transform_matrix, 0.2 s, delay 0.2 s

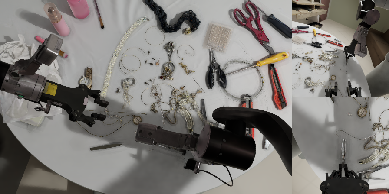R 285 -102 37, 3 11 -99, 96 -27 0, 8. L 379 111 122, -23 -85 -47, -93 6 35, 31. Camera 246 5 743, 25 0 -97, -1 -100 0
right matrix: 0.266 0.963 0.031 0.285 0.958 -0.268 0.106 -0.102 0.110 0.001 -0.994 0.037; gripper: 0.008
left matrix: 0.277 -0.933 -0.228 0.379 -0.516 0.056 -0.855 0.111 0.811 0.354 -0.466 0.122; gripper: 0.031

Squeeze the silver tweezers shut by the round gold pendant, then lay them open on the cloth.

right matrix: 0.266 0.964 0.010 0.269 0.964 -0.266 0.007 -0.120 0.010 0.008 -1.000 0.027; gripper: 0.006
left matrix: 0.279 -0.932 -0.231 0.379 -0.520 0.055 -0.852 0.113 0.807 0.358 -0.469 0.121; gripper: 0.032
